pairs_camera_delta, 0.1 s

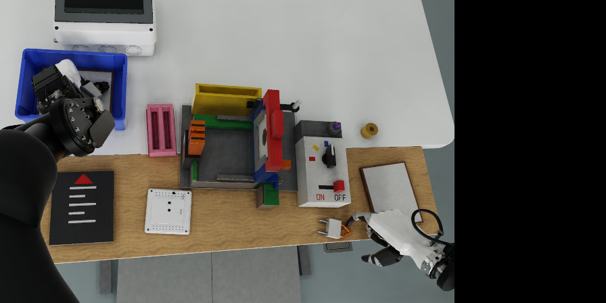R 266 186 800, -79 45 41, -40 -89 21, 65, tips -116 102 153, -126 184 162, -106 114 121, -122 112 104, -143 110 95. L -273 -118 776, 37 0 93, -64 -73 26, 46, tips 48 105 187, 51 185 197, 52 125 145, 71 129 131, 93 133 126. Camera 774, 17 -29 -94

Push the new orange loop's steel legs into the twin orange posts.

R: position x=+0 y=+12 z=-3 rotation rx=-0.2 ry=+0.0 rz=-0.1 grip=+3 thumb thumb_x=+0 thumb_y=+1 thumb_z=+0 index index_x=+0 index_y=+0 index_z=+0 ring ring_x=+0 ring_y=+0 ring_z=+0 | L: position x=+0 y=+0 z=+0 rotation rx=+0.1 ry=+0.0 rz=+0.0 grip=+6 thumb thumb_x=+0 thumb_y=+1 thumb_z=+0 index index_x=+0 index_y=+0 index_z=+0
